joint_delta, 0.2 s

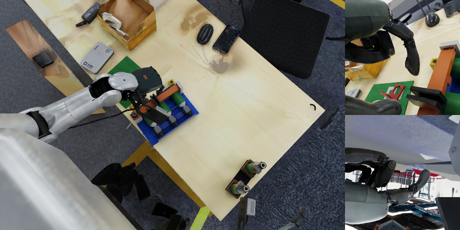R joints 19 11 -9 -118 88 4 -7, 323 -330 174, 55 -15 -82, 81 -14 57, 97, tips 24 51 126, -1 198 134, -23 94 76, -48 99 82, -69 120 74. L joints -8 16 -17 -100 -66 -45 6, 371 220 108, 0 0 -100, -97 22 0, 37, tips 20 -63 79, 10 -143 140, -18 -102 65, -33 -120 76, -54 -128 64. Camera 180 -41 901, 23 20 -95, 66 -75 0

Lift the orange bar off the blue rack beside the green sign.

L495500494518497513496507t500499500i500501500
